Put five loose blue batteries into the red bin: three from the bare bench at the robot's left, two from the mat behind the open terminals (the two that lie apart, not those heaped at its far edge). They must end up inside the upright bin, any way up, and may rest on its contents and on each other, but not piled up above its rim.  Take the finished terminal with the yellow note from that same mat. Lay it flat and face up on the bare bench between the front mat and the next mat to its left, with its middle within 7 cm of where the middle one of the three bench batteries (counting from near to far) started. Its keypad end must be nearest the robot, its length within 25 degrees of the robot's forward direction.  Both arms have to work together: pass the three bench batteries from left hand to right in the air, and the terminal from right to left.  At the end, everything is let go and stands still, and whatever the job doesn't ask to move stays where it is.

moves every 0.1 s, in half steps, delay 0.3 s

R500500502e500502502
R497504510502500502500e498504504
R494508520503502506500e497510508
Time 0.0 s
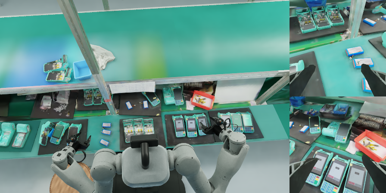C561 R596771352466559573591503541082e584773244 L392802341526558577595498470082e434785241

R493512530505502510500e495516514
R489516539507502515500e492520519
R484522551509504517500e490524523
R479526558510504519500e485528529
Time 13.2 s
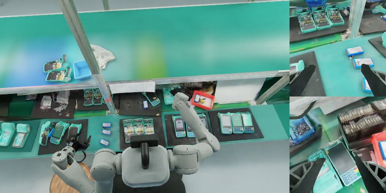C561 R566789416519570569590516460057e593774311 L392802341526558577595498470082e434785241

R407560508492480497500e456528520
R321604507484460495500e417546535
R254618493483446489500e386550544
R229600475487440485500e376542544
R256570461493444485500e389526535
R342536466497462490500e428512520
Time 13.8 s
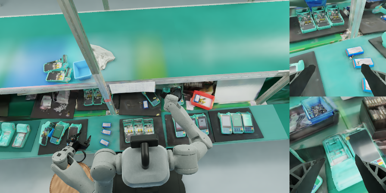C561 R541802418508574567597510478057e582779315 L392802341526558577595498470082e434785241

R437514485499484494500e469504509
R490502499
hold
hold
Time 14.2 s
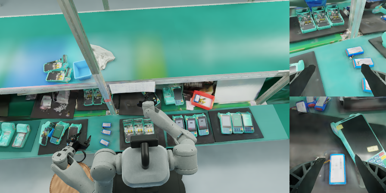C561 R500814412493577564599501510057e564785321 L392802341526558577595498470082e434785241

hold
R500512500500500500490
R500522502500500500490
R502528500498500500494
R502528500e517490508
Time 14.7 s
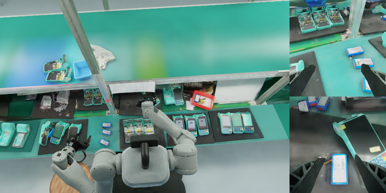C561 R499815412493576564599500511055e563785321 L392802341526558577595498470082e434785241

R502528500e519488510
R504526502
R502526500
R502528500500498500500
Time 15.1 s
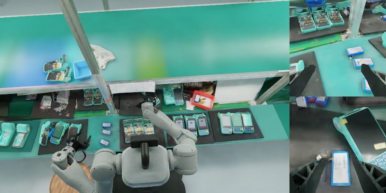C561 R499820412492577564599501511048e565784321 L392802341526558577595498470082e434785241

R502530498
R504530498
R500526498
R500526500
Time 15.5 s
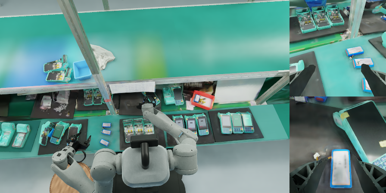C561 R499825412492576564599501512048e566783322 L392802341526558577595498470082e434785241

R500516500500500498474
R500506498500500498474
R500502498500500500486
R498502498498500502486
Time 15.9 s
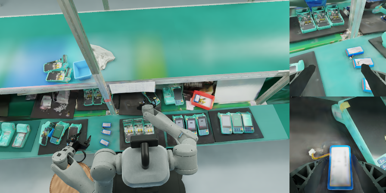C561 R499829412492576564599500512042e566784321 L392802341526558577595498470082e434785241

R498502498498500502486
R506478499
R514456499
R546438506
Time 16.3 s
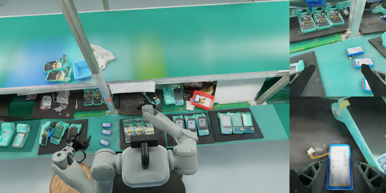C561 R499830412492576564599500512037e566784321 L392802341526558577595498470082e434785241

R574432506
R592432508e581462497
R592436506e585452497
R594434508
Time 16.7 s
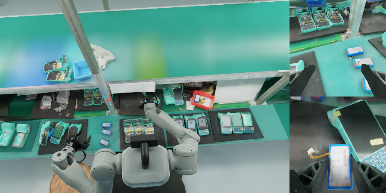C561 R505822412492577563599500513037e571782321 L392802341526558577595498470082e434785241

R590434506
R588434507
R588438505e574434484
R570450504e563434487
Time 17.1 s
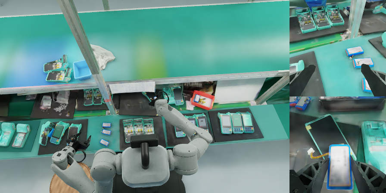C561 R524810412492578563599500512037e587773319 L392802341526558577595498470082e434785241

R554460507
R522480502
R508490503
R498496502
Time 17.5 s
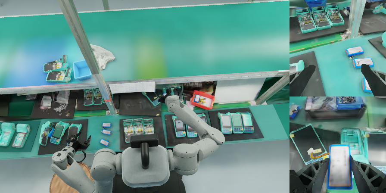C561 R540800413492577563599500512037e599763316 L392802341526558577595498470082e434785241

R500496502
R500496502
R500496502
R500496502
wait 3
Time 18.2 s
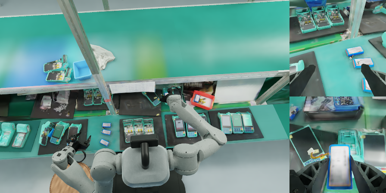C561 R541798413492577563599500512037e601761315 L392802341526558577595498470082e434785241

hold
R518502506502502498490e503502494
R562508523502512498490e505506484
R625522539502526496490e509510471
R687534542503538494490e512512459
R729546524499544492490e514512451
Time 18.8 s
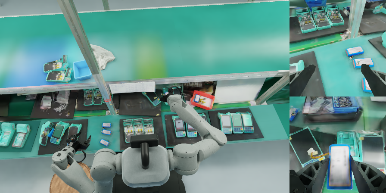C561 R544798414493576565599500511037e601762314 L392802341526558577595498470082e434785241

R753550497495546488490e515510447
R753550471493544487490e514506449
R729544451491540487490e514502453
R681534445491530489490e511500463
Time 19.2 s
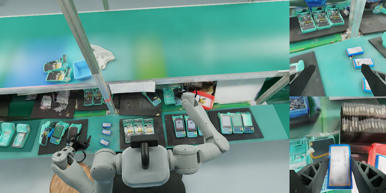C561 R583804421514575565599495484037e603764306 L392802341526558577595498470082e434785241

R610522459495518494490e506498476
R546510480498508498490e503498488
R508504495
hold
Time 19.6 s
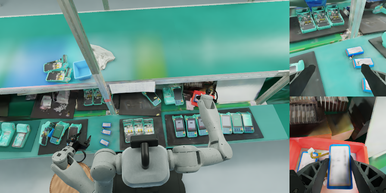C561 R625811413535576555591485462037e606765298 L392802341526558577595498470082e434785241

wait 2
L504500504500504502500e494498499
L513498517499516508500e474494502
L527496532501530516500e449488506
L543498542500544522500e427478508
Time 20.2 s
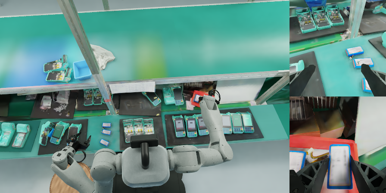C561 R628812412537576554590485460037e606765297 L393802342526558577595498469082e433784241

L555504543498556526500e408466514
L563514535493566530500e394456523
L570524524491572533500e389444531
L570536506487576533500e390432537
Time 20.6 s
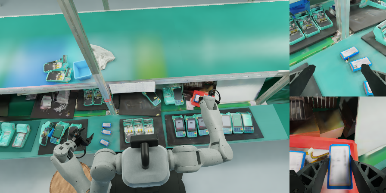C561 R628812412537576554590485460037e606765297 L399802348537561570584510447082e422781243

L561548485485576531500e396422545
L549554466482574529500e407416550
L532556451478570526500e419414555
L513554441478564524500e433416557
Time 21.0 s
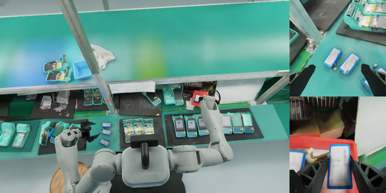C561 R628812412537576554590485460037e606765297 L414807352551575542542521412082e401769250

L497548438478554522500e447424552
L489536443480542518500e462434545
L486524455485532513500e475450534
L488516471489518507500e486470523
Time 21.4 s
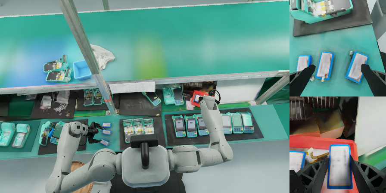C561 R628812412537576554590485460037e606765297 L420818342548587505491511401082e386753260

L495506488494506503500e495488510
hold
hold
hold
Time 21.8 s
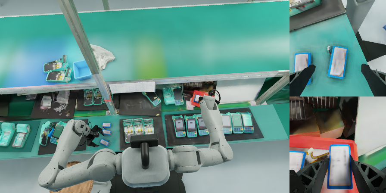C561 R628812412537576554590485460037e606765297 L418823334541591488472500404082e381745266

hold
R500510500 L500510500500500500476
R500518500 L498520500500500500476
R500528498 L498524502500500500487e488464519
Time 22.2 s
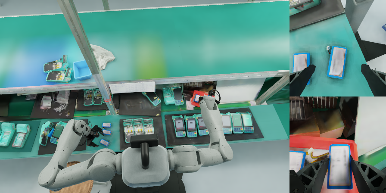C561 R628812412537576554590485460037e606765297 L418823334541591488472500404082e380744266

R498528498e512480503 L498524504e486454527
R498528498e514478503 L494526496
R506524497 L496524496
R500526498 L498522502
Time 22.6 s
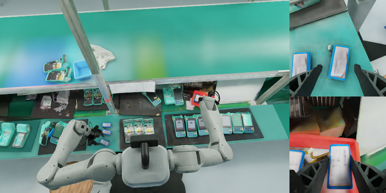C561 R628815412537575555590485460037e606765297 L418826335541590489472501404059e379741269

R500526498498502500490 L498522504e494478524
R498526498 L498520504e496488518
R500522500e504492504 L496518504
R500514500500502500514e506490503 L499510506502500500463
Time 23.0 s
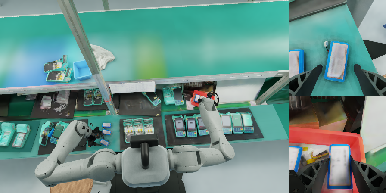C561 R628820412537575554590484460037e607763297 L418832334541590488472500404059e378737273

R502504498500500500507 L501502506502500498463
L500498504502500500478
L500500502500500500486
L502500500500500500486
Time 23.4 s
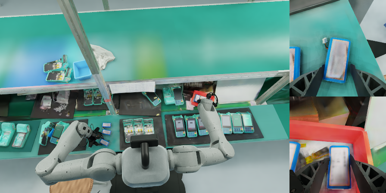C561 R628823412538576554590484459043e607762298 L417834334540591488472499404041e378737274

L502500502502500500486
hold
R496476498 L504474500498500498490
R492450495502498502500 L510448503496498496490
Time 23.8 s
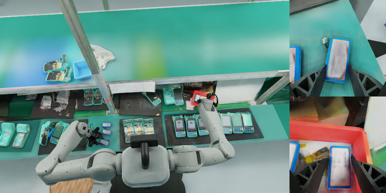C561 R628823412537576554590485459044e608762297 L417835335540591488472500404037e378737274

R469432491509490513500 L531436509491492489490
R445434481514484523500 L558438505482486478490
R436442474516480525524 L563442515482486476490
R434452470514478523524e531420444 L556450523482486480490e508422575
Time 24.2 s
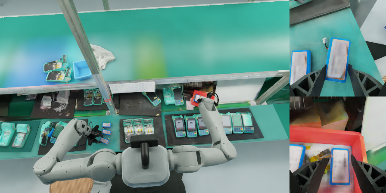C561 R625817411534576556591488461044e610758295 L419827336544589488474499403037e377731277

R434458468514480523513e513462441 L561458513480486480490
R434460468514480525500 L567458512480484476490
R435460466514480527500 L567456516480482474490
R436454470516482527500 L565456520480484476490
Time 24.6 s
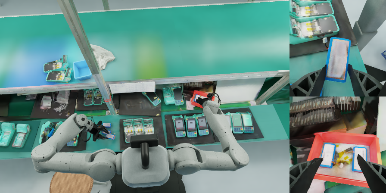C561 R612804407510573568596511474066e616747284 L434814340562577483485490402037e378719288

R434452474516482527500 L567456516480484476490
R434452474516480527500 L569456516480484476490
R436452472518480528500 L571456516480484474490
R436454472516482527500 L571456518480484474490
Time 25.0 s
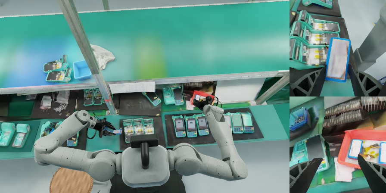C561 R597795401485564575594532491067e613752272 L448804344578561483496478403037e379715296

R434456472516482527500 L571456516480484474490
R434452472516480527500e490502473 L571454516482484474490
R436456472516480527500e492498477 L571454514480484474490
R436456472516482525500 L571454514480484474490
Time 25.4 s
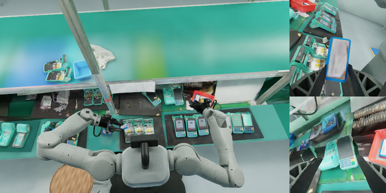C561 R582785395461549578585551510067e609757264 L462793349590542487503464407037e381715301

R434458472514482525500 L573454516480484474490
R432456472514480527500 L573454516480484474490
R432454472516480529500 L573454514480484474490
R432454472516480527500 L573454512480484474490
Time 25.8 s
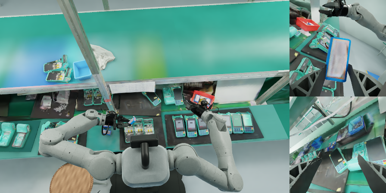C561 R568775389442530576571565528067e606759260 L477782353597522495507451413037e382716305

R432456472516480527500 L573454512480486474490
R432454472516480527500 L573454512480486474490e528496551
R430454472516480529500 L573454512480484472490e533494555
R430452472516480529500 L575456510480486474490
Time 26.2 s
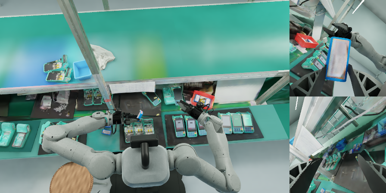C561 R554765383427508568551573546067e604762259 L491772358600503507507438422037e385718311

R430454472516478527500 L575456510480486474490
R430454472516478527500 L575454510480486474490
R430452474514480527500 L576452508480486474490e553506561
R428450476514482525500 L578448509480488474490e563502566
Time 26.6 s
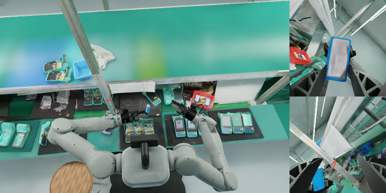C561 R540755377419484556527575561067e602765261 L505761363596484522503427432037e391718321

R439456485509488515500e482532525 L571458494489498487490
R452464494503494506500e485524517 L555462491
R474476498 L529478494
R490492497 L512490495e515484511
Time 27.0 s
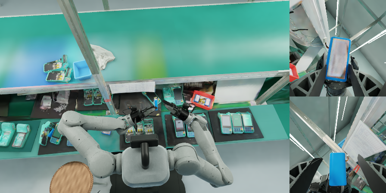C561 R526745372417464543505571570067e601771267 L519751367589472535497419442037e399720331

L504500498e511488507
L504500494
hold
hold
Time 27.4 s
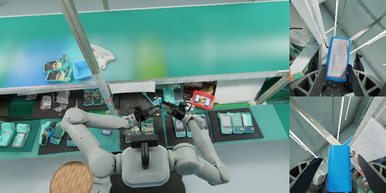C561 R521741372417462541503571571067e599773269 L524747367589471535496418443037e403718334

hold
hold
R500500500500500500460
R500500500500500500460
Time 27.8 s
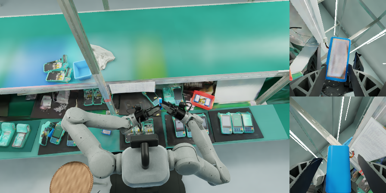C561 R521741372417462541503571571067e599773269 L524747367589471535496418442037e404718334

R500500500500500500469
R500500500500502500486
R502500500500502500486
R500500500500500498486
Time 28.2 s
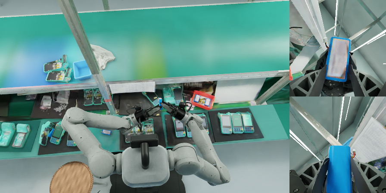C561 R521741372417462541503571571036e599773269 L525747367589472535496418443037e404718335

L500500500500500500522
L500500500500500500522
L500500500500500500515
hold
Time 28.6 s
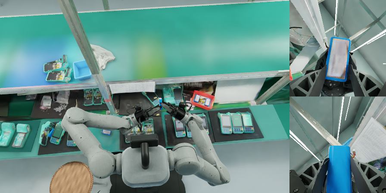C561 R521741372417462541503571571036e599773268 L525747367589471535496418442040e404718335

hold
hold
hold
R512486501 L488492499
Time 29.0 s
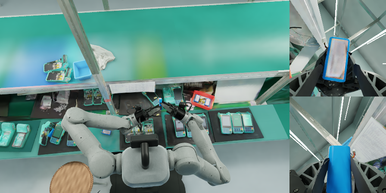C561 R521741372417463541504571571036e599773269 L525747366589471535496418442057e403717334

R522474502 L478482498
R524470502 L474478502
R522474502 L474478502e493460485
R512486501 L484486501e503466494
R502496500 L496494500
hold
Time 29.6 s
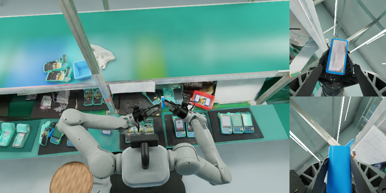C561 R525736372417463541503571571036e600772269 L521743366589471535495418443057e401715331

hold
hold
R502508504498502498490e502496500
R510532523491508491490e512484499
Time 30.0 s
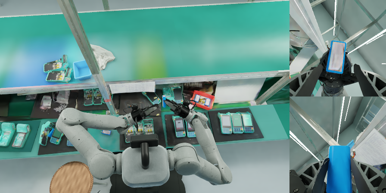C561 R526735373417463541504570571036e601771269 L520742366589471534496418442057e401711331

R526566548479514482490e526468502
R546598570470522473490e538450505
R567626582465530467490e545434510
R589648584461534459490e549422518
R611662582458536452490e546412528
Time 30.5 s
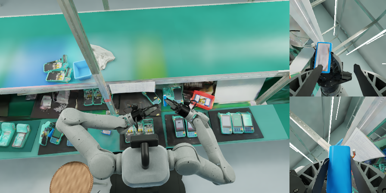C561 R530745380418475551516577562036e605766269 L520742366589471534496418442057e401711331

R636662574458538446490e543406542
R655656563459540442490e536404553
R666642554461540440490e525406564
R669618545465538441490e513412577
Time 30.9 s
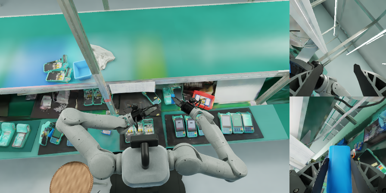C561 R550776397433518572553579530036e614750274 L520742366589471535496418442057e401711331

R665592538469536441490e503420583
R652568533475534444490e493432588
R632546529478530448490e485442587
R612528526482526452490e479454581
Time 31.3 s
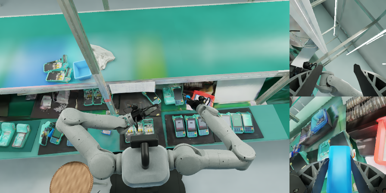C561 R585803409473560576585551490036e618731288 L520742366589471535496418442057e401711331

R586512525489520461490e476468572
R561506519493516469490e477478558
R543502514494512477490e480486544
R523500510495506486490e488494527
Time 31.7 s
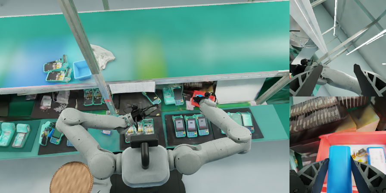C561 R611811415513573567593515465036e615720305 L520742366589471535496418442057e401711331

R512498505499504494490e495498510
R504500500
hold
hold
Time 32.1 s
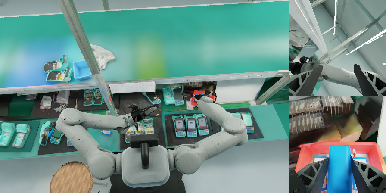C561 R618812417529572563591500458036e612717313 L520742366589471535496418442057e401711331

hold
Le500500500
L494500501506500503500e496494496
L484498501512500505500e493488489
L476494504517502508500e487480483
L467494505523502510500e484474475
L457494506527502514500e481470468
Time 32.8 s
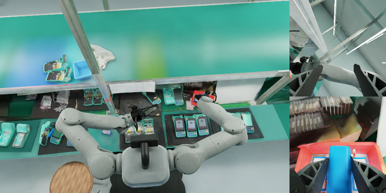C561 R618812417529572563591500458036e612717313 L519742366590471534497420440057e400710330

L451496504529504516500e477468460
L444494503533504519500e476468456
L436500503534502521500e474468450
L428504502536502523500e473470443
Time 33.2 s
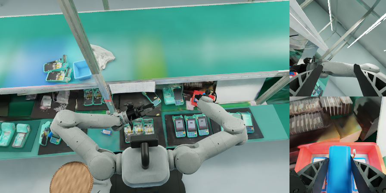C561 R618812417529572563591500458036e612717313 L512742365593474526501431428057e397706325

L422510499536504527500e471476437
L416514497536504529500e470480431
L410520494534504529500e472486429
L406528492531504531500e472494427
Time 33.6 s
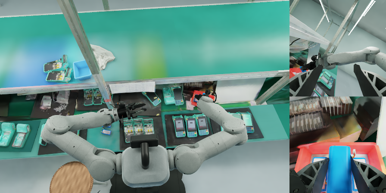C561 R618812417529572563591500458036e612717313 L499744364597485517508451413057e392700314

L404536492529502533500e472504425
L405544490525502532500e474512428
L405552486521502532500e476522432
L405560484519504532500e477530436
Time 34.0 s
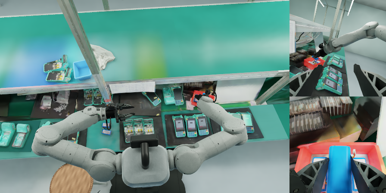C561 R618812417529572563591500458036e612717313 L480750361599505511512475404057e386698300

L409566484517504532500e479538442
L415572485513504531500e482544450
L423576483511506531500e485548459
L431580486509508531500e487552469
